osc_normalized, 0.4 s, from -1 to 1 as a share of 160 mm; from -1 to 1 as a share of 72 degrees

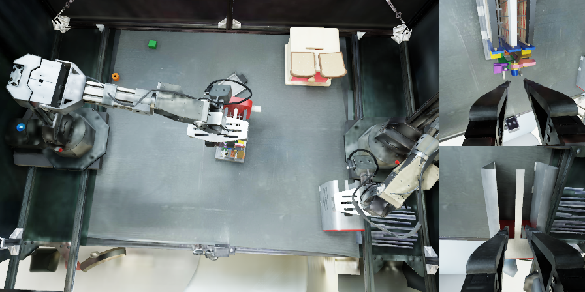R -191 -341 119, -1 2 -100, 6 -100 -2, 21. L -37 -5 163, 0 -26 -97, -9 -96 26, 17. Camera -277 1 1035, 26 2 -97, 4 -100 -1

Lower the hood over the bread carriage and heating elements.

[0.001, -0.001, -0.001, 0.004, 0.000, -0.001, 1.00, 0.000, 0.000, 0.000, 0.000, 0.000, 0.000, 0.46]
